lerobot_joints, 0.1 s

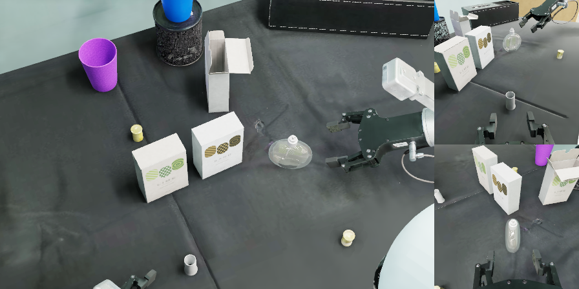R joints 53 65 -86 -89 56 -5 27, 458 -164 77, 41 76 -50, 88 -48 0, 56. L joints -11 67 60 -98 -42 -22 -16, 342 160 47, 52 -78 -34, -84 -55 0, 46. Camera 6 207 961, 50 -19 -85, -36 -93 0
{"right_j1.pos": 53.1, "right_j2.pos": 65.4, "right_j3.pos": -85.6, "right_j4.pos": -89.0, "right_j5.pos": 56.4, "right_j6.pos": -5.2, "right_j7.pos": 27.4, "right_grip.pos": 80, "left_j1.pos": -11.0, "left_j2.pos": 66.9, "left_j3.pos": 60.3, "left_j4.pos": -97.8, "left_j5.pos": -42.4, "left_j6.pos": -22.4, "left_j7.pos": -16.3, "left_grip.pos": 66}

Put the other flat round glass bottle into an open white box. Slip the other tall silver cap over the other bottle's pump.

{"right_j1.pos": 53.1, "right_j2.pos": 65.4, "right_j3.pos": -85.6, "right_j4.pos": -89.0, "right_j5.pos": 56.4, "right_j6.pos": -5.2, "right_j7.pos": 27.4, "right_grip.pos": 79, "left_j1.pos": -10.8, "left_j2.pos": 66.2, "left_j3.pos": 60.5, "left_j4.pos": -97.4, "left_j5.pos": -42.1, "left_j6.pos": -22.5, "left_j7.pos": -15.8, "left_grip.pos": 65}
